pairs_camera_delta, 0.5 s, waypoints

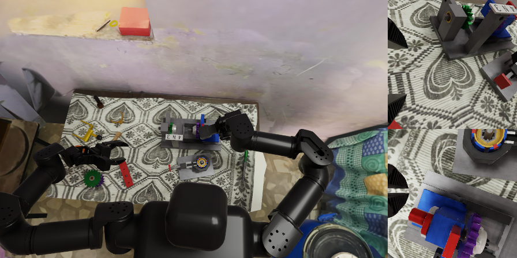R 135 32 1172, -1 30 95, -31 -91 29, 5. L -321 108 1153, 62 1 79, -25 95 19, 62. Camera 1243, 1 -32 -95

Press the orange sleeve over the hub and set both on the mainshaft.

R: position x=+24 y=-10 z=+67 rotation rx=-0.9 ry=+6.7 rz=+20.5 grip=-5 | L: position x=-116 y=-18 z=+7 rotation rx=-6.6 ry=+2.0 rz=-33.0 grip=+23
